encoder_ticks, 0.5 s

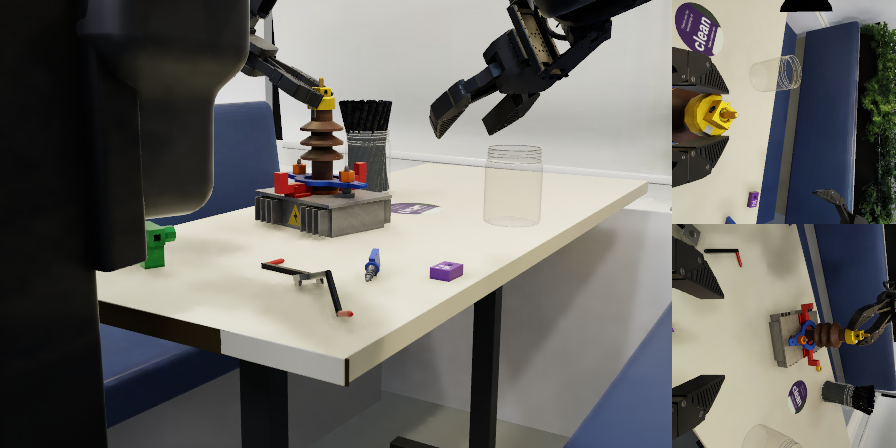R joints -86 -122 95 -141 -60 16 45, 312 -266 201, 36 70 -61, 89 -46 0, 84. L joints -84 66 -85 -107 67 22 -37, 486 75 225, 21 -84 -50, -97 -24 -1, 48. Camera -680 -699 297, 83 53 -21, 54 -84 0
1074,656,3127,448,1364,2229,2562,84,1088,2794,1082,829,2810,2296,1622,48

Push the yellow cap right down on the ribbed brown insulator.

1074,656,3127,448,1364,2229,2562,85,1100,2790,1074,837,2801,2284,1626,36
